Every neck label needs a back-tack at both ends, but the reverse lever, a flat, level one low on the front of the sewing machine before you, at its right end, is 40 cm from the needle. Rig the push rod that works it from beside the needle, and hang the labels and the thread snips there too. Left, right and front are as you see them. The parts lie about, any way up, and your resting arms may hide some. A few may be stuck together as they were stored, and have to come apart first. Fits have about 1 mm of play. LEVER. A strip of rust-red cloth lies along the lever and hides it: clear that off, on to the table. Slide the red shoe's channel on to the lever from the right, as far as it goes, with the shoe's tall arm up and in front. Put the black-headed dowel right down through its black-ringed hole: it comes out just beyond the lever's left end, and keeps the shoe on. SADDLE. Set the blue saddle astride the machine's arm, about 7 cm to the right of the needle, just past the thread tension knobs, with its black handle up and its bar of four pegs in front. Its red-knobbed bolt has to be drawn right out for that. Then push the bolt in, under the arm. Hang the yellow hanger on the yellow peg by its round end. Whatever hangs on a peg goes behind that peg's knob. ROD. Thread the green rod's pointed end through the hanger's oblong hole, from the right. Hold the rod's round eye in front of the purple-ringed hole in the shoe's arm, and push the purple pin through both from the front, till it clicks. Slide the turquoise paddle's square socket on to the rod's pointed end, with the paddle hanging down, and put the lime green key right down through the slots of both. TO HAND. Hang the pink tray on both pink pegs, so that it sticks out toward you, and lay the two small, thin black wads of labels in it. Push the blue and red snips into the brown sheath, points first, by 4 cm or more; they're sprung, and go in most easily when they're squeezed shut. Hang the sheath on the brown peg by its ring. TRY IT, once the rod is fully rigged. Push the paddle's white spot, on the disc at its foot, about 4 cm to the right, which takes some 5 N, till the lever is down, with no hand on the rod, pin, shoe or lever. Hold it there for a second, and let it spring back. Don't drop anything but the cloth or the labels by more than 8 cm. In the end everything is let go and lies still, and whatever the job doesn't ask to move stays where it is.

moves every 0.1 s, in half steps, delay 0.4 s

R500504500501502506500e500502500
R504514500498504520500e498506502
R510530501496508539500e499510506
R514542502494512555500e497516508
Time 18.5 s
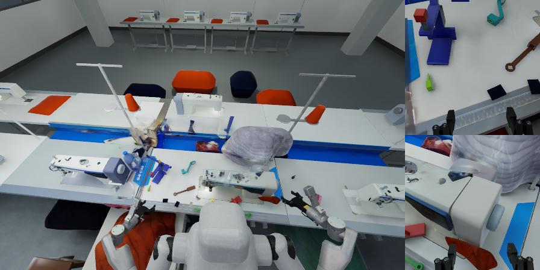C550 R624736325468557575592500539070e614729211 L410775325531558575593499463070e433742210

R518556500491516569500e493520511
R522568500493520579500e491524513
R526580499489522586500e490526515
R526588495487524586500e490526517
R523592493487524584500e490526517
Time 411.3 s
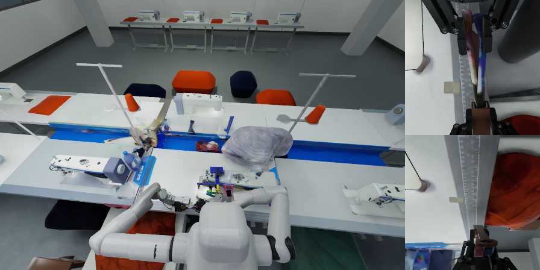C550 R484778319437577507489501401017e604719319 L466790322549587492486499401023e389706267

R496502500
R496502500
R494504501
R494504501
R494504501
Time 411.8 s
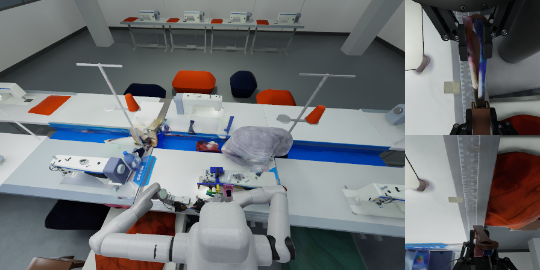C550 R483778319437577507489501401017e603719320 L466790322549587492486499401023e389706267

R494504499
R494504499
R496502500
R496502500
R494502501
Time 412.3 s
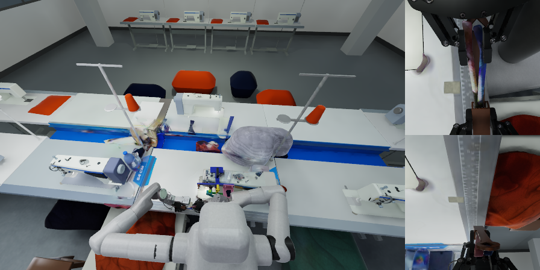C550 R482779319437577507489501401017e602720320 L466790322549587492486499401023e389706267

R494504501
R494504501
R494504499
R494504499
R494502501
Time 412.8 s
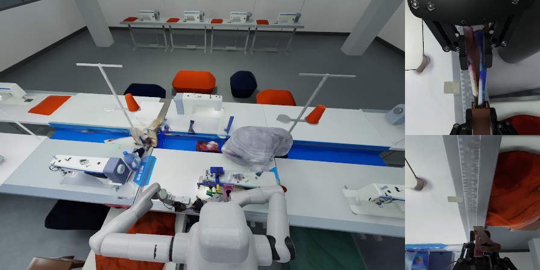C550 R481779319437577507489501401017e601720320 L466790322549587492486499401023e389706267

R494502501
R494502501
R494504501
R494504501
R494502499
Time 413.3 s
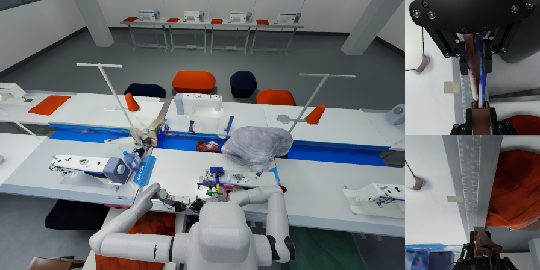C550 R480780320437577507489501401017e599721321 L466790322549587492486499401023e389706267

R494502499
R496502498
R496504500
R494504501
R494504501
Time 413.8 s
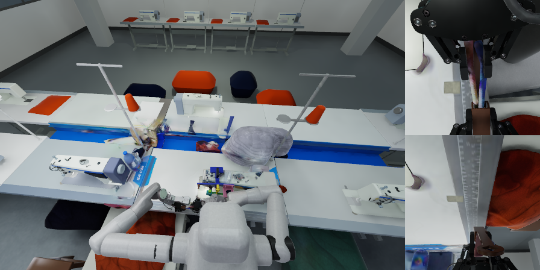C550 R478781320437577507489501401017e598721321 L466790322549587492486499401023e389706267

R494502501
R494504501
R494504501
R494502501
hold
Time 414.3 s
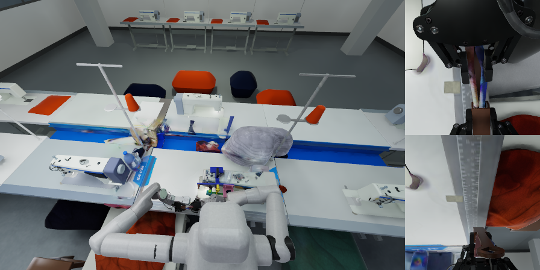C550 R477781320437577507490501401017e597722321 L466790322549587492486499401023e389706267

hold
hold
hold
R500500500500500500520
R500500500500500500520
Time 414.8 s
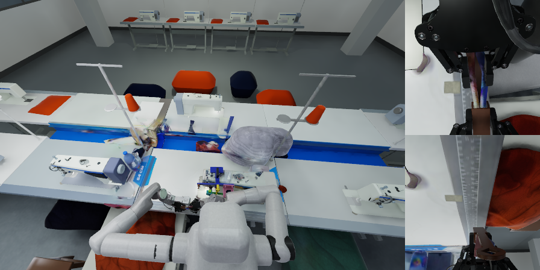C550 R476782320437577507490501401017e596722321 L466790322549587492486499401023e389706267

R500500500500500500515
hold
hold
hold
hold
R528466497
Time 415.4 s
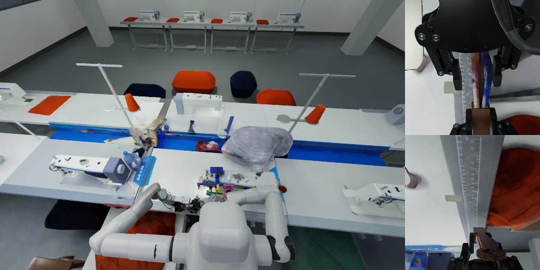C550 R476782320437577507489501401036e596722321 L466790322549587492486499401023e389706267

R558430494
R540446502
R515480506
hold
hold
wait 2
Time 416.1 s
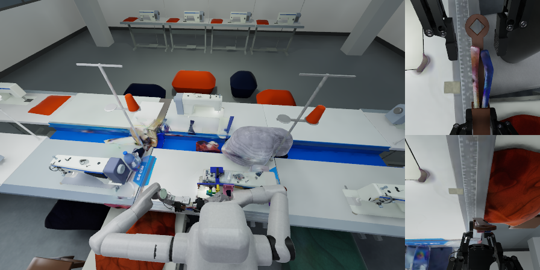C550 R483773319437577507489500401036e603718320 L466790322549587492486499401023e389706267

R500496498498500502500e504502498
R502486498492502505500e511506491
R506470495485506508500e522514483
R513454495477508513500e533520472
R520442496474508517500e544524463
R530432503472510519500e551524454
R541424504470510521500e556522446
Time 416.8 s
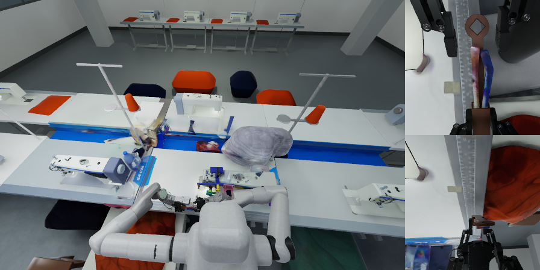C550 R484770319435576504488495401036e606719318 L466790322549587492486499401023e389706267

R553418504470510521500e560520437
R563416503472510521500e561516431
R568416501474510521500e560508427
R576420496478508520500e560500425
R578426492482506518500e556494425
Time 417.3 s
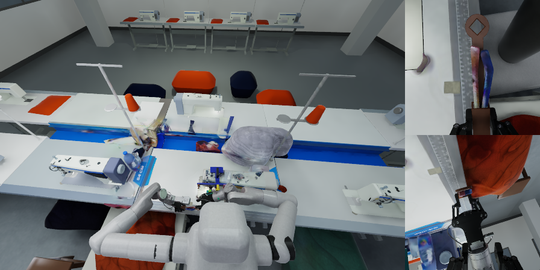C550 R490753318424564492485470406036e617723308 L466790322549587492486499401023e389706267

R577434484483504512500e549488430
R570440478487502509500e543482435
R562446475491500507500e538478442
R551456472492500505500e531478450
R540466476494500503500e524480459
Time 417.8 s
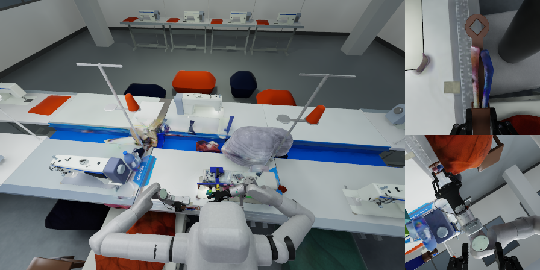C550 R508730315413546484488448415036e631724291 L466790322549587492486499401023e389706267

R530478479496498500500e517484470
R517488488e510490483
R506498495e505496491
hold
hold
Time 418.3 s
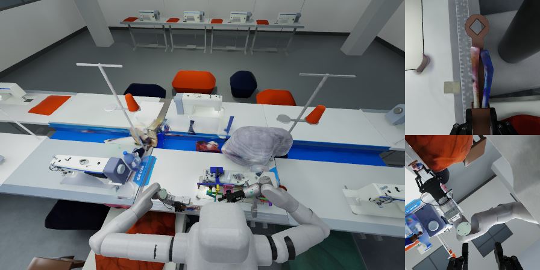C550 R521718309411540480492442419036e638720279 L466790322549587492486499401023e389706267

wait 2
L504500504504502498490e500502500
L516500520515508494490e502510500
L533498541529514489490e504522500
L552490553540518484490e506532497
L563478558548518479490e507540489
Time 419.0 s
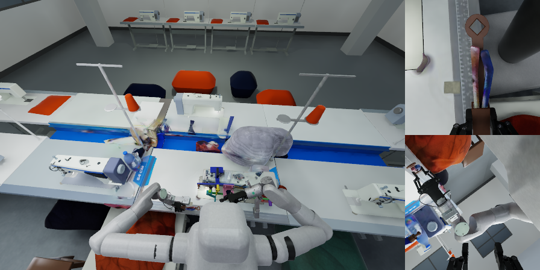C550 R523717308411540479492441419036e639718278 L466790322550586493486500401023e389707266

L572464554553520472490e510548481
L572452549557520470490e511550473
L562442535557520468490e514550462
L546434519553518468490e515546450
L526436503547514473490e516540442
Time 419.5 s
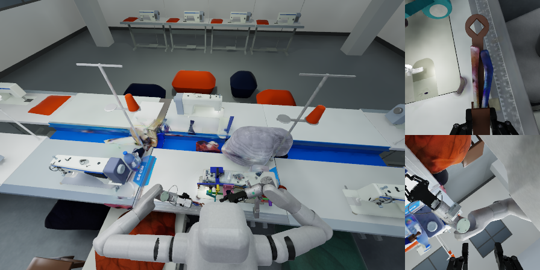C550 R523717308411540479493441419036e639718278 L478786335562578514474537411023e391713265

L509442489544512477490e517530436
L497452474536512480490e517522436
L486466467529510485490e516512440
L482478468521508492490e514506446
L485488469513506495490e512502459
